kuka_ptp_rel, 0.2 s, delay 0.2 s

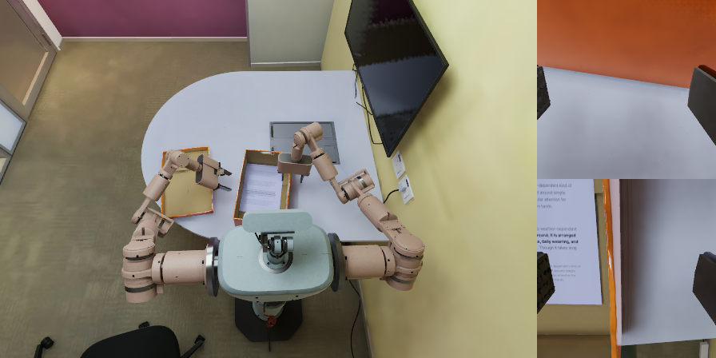R joints -35 99 62 -64 20 115 40, 481 -119 179, 0 0 -100, -14 -99 0, 82. L joints -123 -75 125 -84 -63 81 55, 499 194 131, 1 -64 -77, -100 -2 0, 82. Camera -176 35 1413, 47 -3 -88, -3 -100 1

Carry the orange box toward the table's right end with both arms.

R: PTP_REL {A1 -0.50, A2 0.07, A3 -0.31, A4 1.23, A5 -0.37, A6 -1.80, A7 -0.61}
R: GRIP(65.0)
L: PTP_REL {A1 0.19, A2 -0.55, A3 0.48, A4 0.08, A5 0.58, A6 -0.50, A7 -0.32}
L: GRIP(40.0)
